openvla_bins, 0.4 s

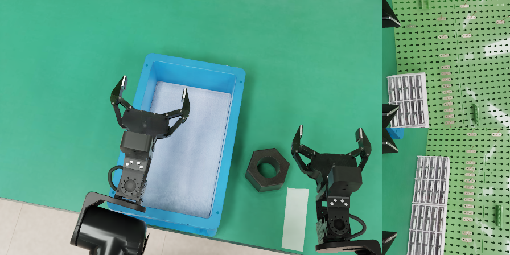R 277 -11 960, 7 -92 38, 100 5 -7, 107. L -64 -96 902, 20 -96 19, 98 21 1, 107. Camera 1078, 0 -37 -93

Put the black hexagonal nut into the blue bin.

120 141 133 103 126 110 255 107 127 128 128 125 118 255
